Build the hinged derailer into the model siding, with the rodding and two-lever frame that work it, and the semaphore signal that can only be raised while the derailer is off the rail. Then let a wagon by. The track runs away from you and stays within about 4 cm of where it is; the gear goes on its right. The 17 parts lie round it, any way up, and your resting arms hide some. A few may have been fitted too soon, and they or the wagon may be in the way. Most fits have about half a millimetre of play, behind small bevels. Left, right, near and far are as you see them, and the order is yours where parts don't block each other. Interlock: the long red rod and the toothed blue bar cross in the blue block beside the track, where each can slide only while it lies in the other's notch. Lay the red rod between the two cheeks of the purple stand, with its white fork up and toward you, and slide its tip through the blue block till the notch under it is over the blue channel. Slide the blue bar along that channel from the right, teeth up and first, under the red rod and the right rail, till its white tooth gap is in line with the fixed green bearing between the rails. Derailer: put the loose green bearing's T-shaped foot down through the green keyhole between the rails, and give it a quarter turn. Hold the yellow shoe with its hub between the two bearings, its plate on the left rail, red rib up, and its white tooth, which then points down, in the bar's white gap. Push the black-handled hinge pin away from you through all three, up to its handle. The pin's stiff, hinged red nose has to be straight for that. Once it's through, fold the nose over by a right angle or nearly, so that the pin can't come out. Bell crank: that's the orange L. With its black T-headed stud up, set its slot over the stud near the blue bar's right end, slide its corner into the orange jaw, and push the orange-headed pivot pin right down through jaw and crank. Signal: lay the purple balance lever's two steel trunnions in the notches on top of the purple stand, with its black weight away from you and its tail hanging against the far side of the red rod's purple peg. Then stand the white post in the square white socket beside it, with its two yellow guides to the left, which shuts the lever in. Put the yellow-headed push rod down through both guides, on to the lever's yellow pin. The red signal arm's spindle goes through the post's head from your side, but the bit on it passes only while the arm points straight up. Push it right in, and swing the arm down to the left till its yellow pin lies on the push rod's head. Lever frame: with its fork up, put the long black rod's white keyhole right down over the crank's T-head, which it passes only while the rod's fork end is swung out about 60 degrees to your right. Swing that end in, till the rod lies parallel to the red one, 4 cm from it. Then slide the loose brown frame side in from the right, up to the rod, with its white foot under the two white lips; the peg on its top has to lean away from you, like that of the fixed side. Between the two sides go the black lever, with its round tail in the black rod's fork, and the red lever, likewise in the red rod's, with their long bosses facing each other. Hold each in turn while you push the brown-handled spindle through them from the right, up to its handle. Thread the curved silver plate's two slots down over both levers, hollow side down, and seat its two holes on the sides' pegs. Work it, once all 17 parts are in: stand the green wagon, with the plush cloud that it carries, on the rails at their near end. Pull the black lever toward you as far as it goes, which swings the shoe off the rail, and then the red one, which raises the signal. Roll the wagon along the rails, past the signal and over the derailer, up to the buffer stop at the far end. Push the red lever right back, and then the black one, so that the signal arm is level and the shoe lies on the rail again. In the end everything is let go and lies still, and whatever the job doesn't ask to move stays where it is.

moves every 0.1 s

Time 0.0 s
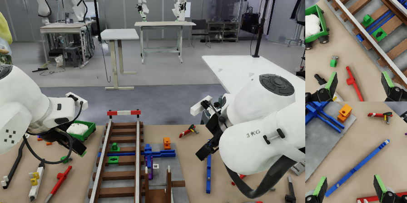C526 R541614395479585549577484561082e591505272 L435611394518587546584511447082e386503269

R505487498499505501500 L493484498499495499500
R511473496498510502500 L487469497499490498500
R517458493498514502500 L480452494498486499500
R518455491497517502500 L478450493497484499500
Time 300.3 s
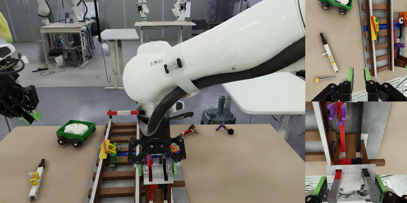C526 R500611363502597475600500506083e575509295 L413581388540589520591459498020e360509260

R501497502
R501486505
R501475508
R501468509
R501470508
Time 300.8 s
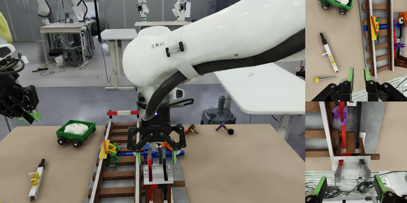C526 R500602365502597475600500506083e576509295 L413581388540589520591459498020e360509260

R501473508
R502471509
R502482506
R501494503
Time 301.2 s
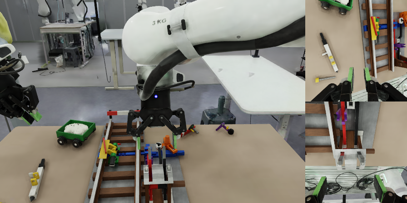C526 R500594367502597475600500506083e576509295 L413581388540589520591459498020e360509260

R501502501
R500500502
R501497502
R501497502
R501498502
R501498501
R501498501
R501498501
R501498501
R501498502
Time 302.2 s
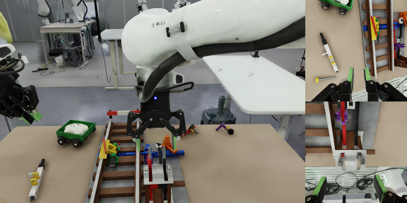C526 R500594368502597475600499506083e575509296 L413581388540589520591459498020e360509260

R501498501
hold
hold
hold
R509496509501498502460
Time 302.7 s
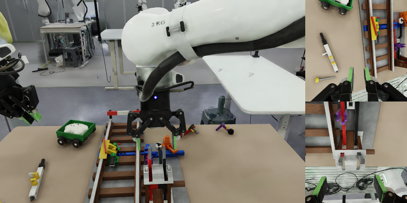C526 R500594368502597475600500506082e576509295 L413581388540589520591459498020e360509260

R517492517502495504460
R525494523504493506460
R525500522505493506460
R523507522505493506465
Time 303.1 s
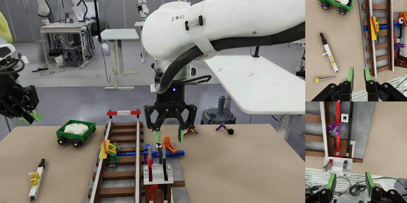C526 R510592377496598481598507516050e580508294 L413581388540589520591459498020e360509260

R524508523505492506474
R524509523505493506483
R523509521505493506491
R522510521504493506500
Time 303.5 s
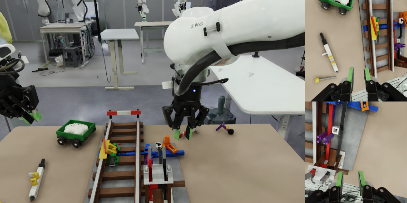C526 R520596387490599487595513527028e583507293 L413581388540589520591459498020e360509260

R522511522504493505500
R522512523505493505500
R521512523506493505500
R522511522505493506500
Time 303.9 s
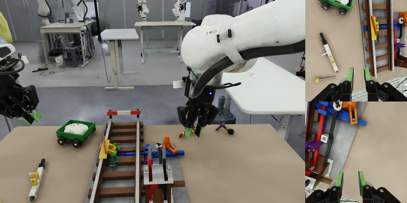C526 R529600397485599493591517538028e584507294 L413581388540589520591459498020e360509260

R523511522505493505500
R522511523505493505500
R521512523506493505500
R521512523506493505500
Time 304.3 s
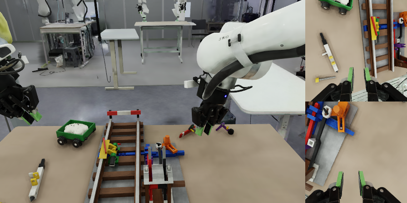C526 R539605406478598499585519549028e585508296 L413581388540589520591459498020e360509260

R523511523506493504500
R521511523506493504500
R521511523506493505500
R522511523506494505500
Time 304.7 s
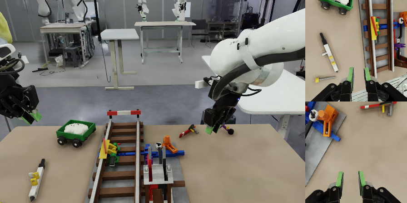C526 R549609415472596505578519559028e586509300 L413581388540589520591459498020e360509260

R523511524506494504500
R522511524507493503500
R521511524507493504500
R522511524507493504500
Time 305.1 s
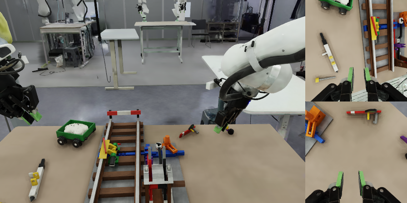C526 R559614425467594511571517569028e587511306 L413581388540589520591459498020e360509260

R523510524506493504500
R522510524506494503500
R521510524507494503500
R522511525508494503500
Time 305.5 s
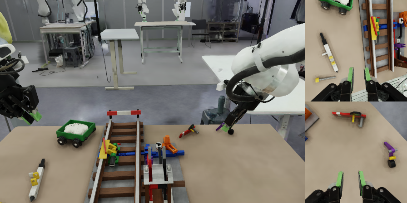C526 R568618434462591517563512576028e588514313 L413581388540589520591459498020e360509260

R523511525508493504500
R523511525507493504500
R521510524507494503500
R511505514504497502500
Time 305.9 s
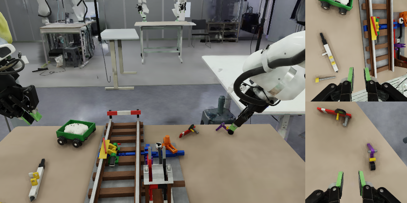C526 R578623444457587522556507582028e590519321 L413581388540589520591459498020e360509260

R509504512504497502500
R510504513505496501500
R515507516505497502500
R509506510503498501500
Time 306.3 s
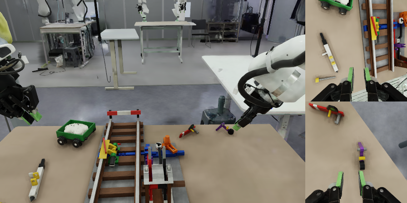C526 R583625448454585525552503585028e592521324 L413581388540589520591459498020e360509260

R504502508502498501500
R504501508502498501500
R507504508502498501500
R507504507502498501500
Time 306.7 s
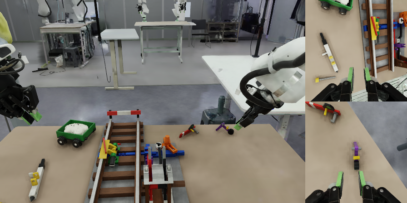C526 R585626451453584526550501587028e593523327 L413581388540589520591459498020e360509260

R504502506502499501500
R504501506502499501500
R505503506502498501500
R504502505
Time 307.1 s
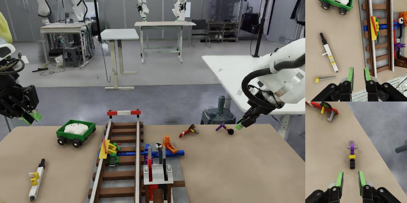C526 R587627453452583527548499588028e594524328 L413581388540589520591459498020e360509260

R501501503
hold
hold
hold
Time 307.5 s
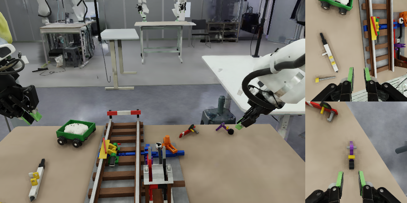C526 R587627453451583527548500588028e594525329 L413581388540589520591459498020e360509260

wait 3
R496507504
R493513506
R492514506
R494510504
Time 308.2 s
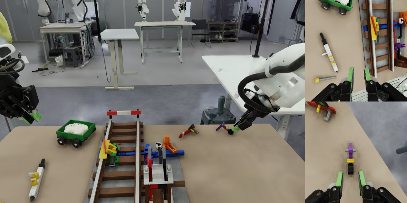C526 R584632455451583527548500588028e593527332 L413581388540589520591459498020e360509260

R495505503
R496507502
R496508502
R497505502
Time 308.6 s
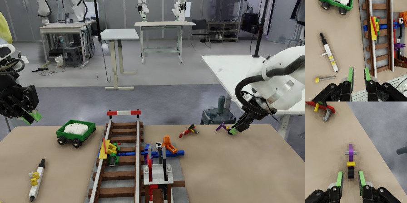C526 R583634456451583527548500588028e593529333 L413581388540589520591459498020e360509260

R497503502
R497504502
R496506502
R497503502
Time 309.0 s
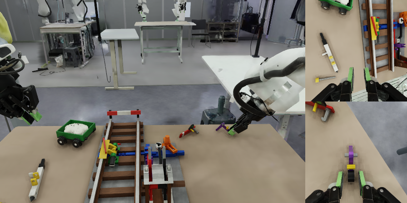C526 R581636456451583527548500588028e593530334 L413581388540589520591459498020e360509260

hold
R500499500500500500473
R501500499500500500473
R500500499500500500476
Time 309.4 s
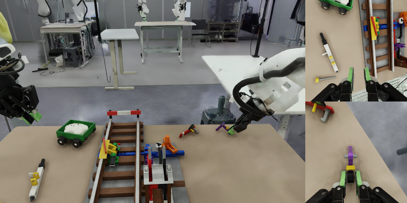C526 R581636457451583527548499588014e593530334 L413581388540589520591459498020e360509260

R500500499500500500484
R500500499500500500488
R500500499500500500488
R498487498500500500488
R497474497
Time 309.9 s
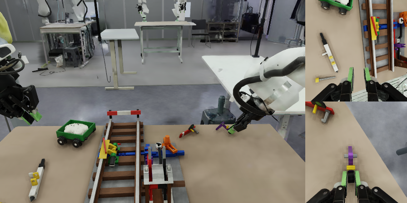C526 R581633457451583528548499588012e592529333 L413581388540589520591459498020e360509260

R488472491502494496490
R481481486505488492490
R474492483506486491490
R474492483507486491490
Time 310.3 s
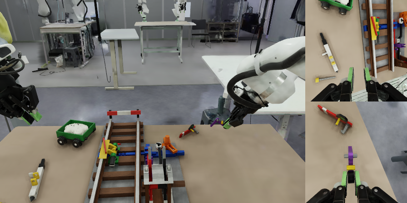C526 R572626452455585526531488594012e590523326 L413581388540589520591459498020e360509260

R476490482506485491490
R476490483506486491490
R474491483506486491490
R474491483506485491490
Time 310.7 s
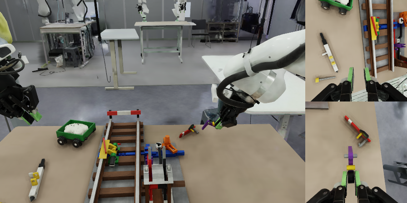C526 R561621445460588524507476597012e587518319 L413581388540589520591459498020e360509260

R475490482505485491490
R476490484505485491490
R476491483505485491490
R475491483505485491490
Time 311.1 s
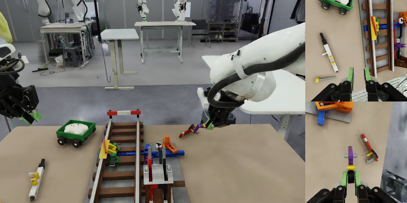C526 R550618437466591523480470593012e584514313 L413581388540589520591459498020e360509260

R475490483505485491490
R475490483504484492490
R475490483504484492490
R476490484504484492490
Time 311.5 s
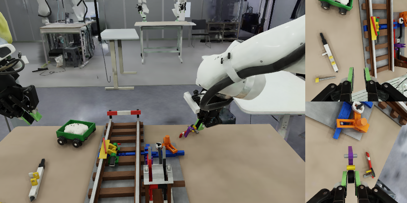C526 R539613431472594521455468583012e583512308 L413581388540589520591459498020e360509260

R475490483503484491490
R475490483503484492490
R475490484503485492490
R476489484502484492490
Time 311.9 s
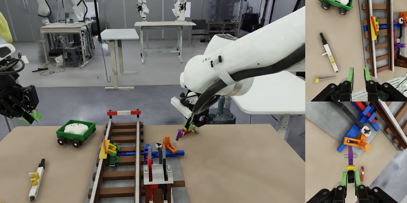C526 R528609423478596519432471567012e581511304 L413581388540589520591459498020e360509260

R475490483502484491490
R475489485502484492490
R475490485502484492490
R475490484501484493490
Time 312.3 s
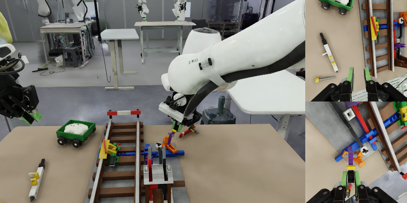C526 R516606416484597517415478547012e579510302 L413581388540589520591459498020e360509260

R475489485501484493490
R475489485501483492490
R475489485501483492490
R474489485500484492490
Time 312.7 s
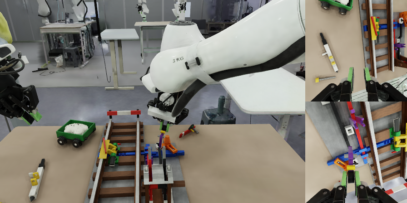C526 R505601409490598516404487523012e577510301 L413581388540589520591459498020e360509260

R475492486500484493490
R477494488500485493490
R486497493500491496490
R489501495500492496490
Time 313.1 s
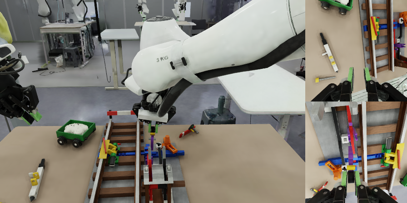C526 R497599404495599514400495504012e574511302 L413581388540589520591459498020e360509260

R490504495500491496490
R488505494500492496490
R494506498500497498490
R500508501
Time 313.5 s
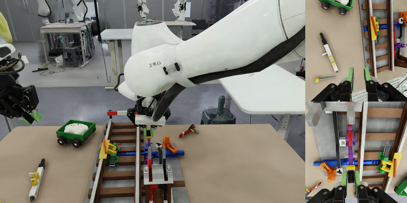C526 R493602402498599513400498496012e572512303 L413581388540589520591459498020e360509260

R501509501
R499508501
R499506501
R499507501
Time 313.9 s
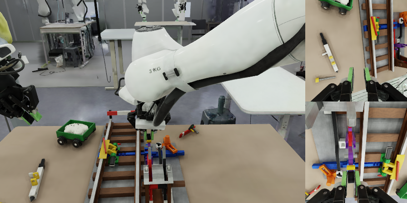C526 R493605402498599513400498496012e572512304 L413581388540589520591459498020e360509260

R499508501
R500505501
hold
hold
